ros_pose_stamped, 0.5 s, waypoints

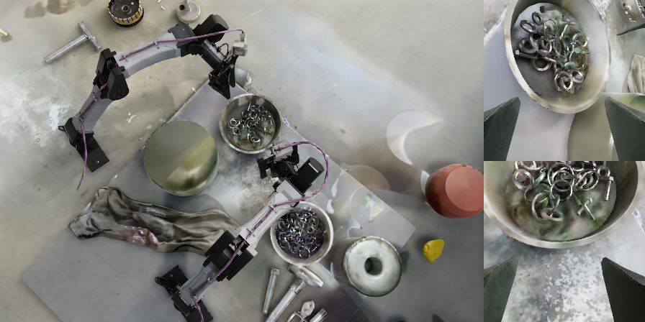R 502 -114 92, 15 90 -40, 99 -17 -2, 87. L 522 138 142, 24 -85 -47, -58 -51 63, 87. Camera 246 -290 1242, 14 18 -97, 81 -59 1
right_pose: {position: {x: 0.5018, y: -0.1136, z: 0.0924}, orientation: {x: -0.644, y: -0.534, z: -0.414, w: 0.360}}
right_gripper: {position: 0.0870}
left_pose: {position: {x: 0.5217, y: 0.1381, z: 0.1419}, orientation: {x: 0.830, y: -0.209, z: 0.258, w: 0.447}}
left_gripper: {position: 0.0870}

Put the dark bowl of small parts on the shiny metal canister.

right_pose: {position: {x: 0.4944, y: -0.1016, z: 0.0422}, orientation: {x: -0.642, y: -0.535, z: -0.417, w: 0.358}}
left_pose: {position: {x: 0.5085, y: 0.1303, z: 0.0614}, orientation: {x: 0.839, y: -0.211, z: 0.259, w: 0.430}}
